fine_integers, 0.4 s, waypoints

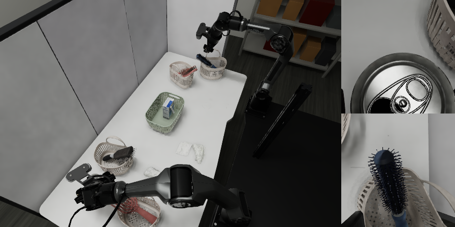R 349 -423 243, 34 -41 -85, -3 -91 42, 62. L 503 435 116, 47 -27 -84, -48 -87 1, 75. Camera 137 558 897, 25 -56 -79, -91 -41 0
34932,-42275,24319,26635,613,4825,6249,50323,43462,11568,27891,-7173,8178,7487

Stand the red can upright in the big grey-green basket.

34675,-41998,24909,26578,848,4940,6282,50540,43216,11398,27818,-7377,8386,6079
